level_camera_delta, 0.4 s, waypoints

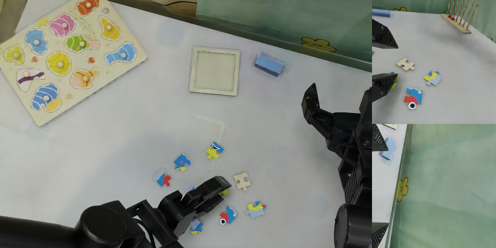R 300 876 245, 7 59 80, 100 0 -9, 103. L 72 980 46, 70 60 39, -32 75 -58, 40. Camera 1033, 0 98 19, 100 0 0

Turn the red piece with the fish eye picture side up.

L498499504431446466499
